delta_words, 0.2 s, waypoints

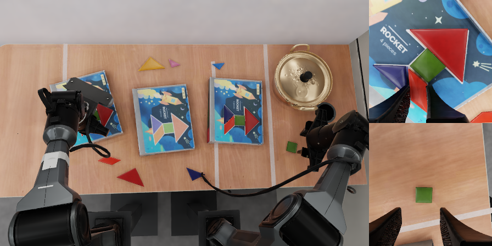R 382 776 94, -1 100 -2, -23 -2 -97, 44. L -222 814 147, -10 99 1, 91 10 -41, 20. Camera 853, 7 98 19, 100 -7 0

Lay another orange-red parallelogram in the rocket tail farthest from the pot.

R right 0 open 1 L down 1 near 1 tipaway 0 close 12
